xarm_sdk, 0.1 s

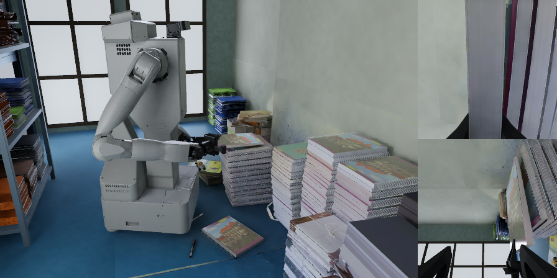R 342 -58 548, 53 85 0, 0 0 -100, 67. L 311 236 442, 99 16 0, 1 -2 -100, 19. Camera 447 -1693 1159, -9 93 -34, 99 10 0
right.set_servo_cartesian([341.9, -58.1, 548.0, -90.2, 0.0, -32.1])
right.set_gripper_position(637)
left.set_servo_cartesian([310.7, 236.1, 442.2, -89.9, -1.2, -80.9])
left.set_gripper_position(184)

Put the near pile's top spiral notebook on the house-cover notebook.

right.set_servo_cartesian([341.9, -58.0, 548.0, -90.2, 0.0, -32.1])
left.set_servo_cartesian([312.3, 235.4, 487.2, -84.0, -0.1, -82.9])
left.set_gripper_position(0)
